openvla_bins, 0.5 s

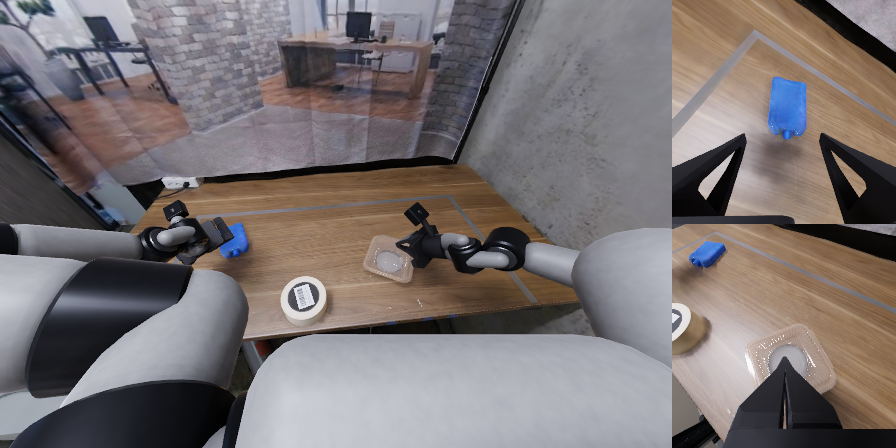R 176 58 590, -55 6 84, 72 -48 50, 0. L -348 47 603, -17 4 99, 82 -55 16, 88. Base. Camera 574, 0 -70 -71

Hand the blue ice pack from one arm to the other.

115 76 129 130 89 97 237 128 128 128 128 128 128 254 128 128 128
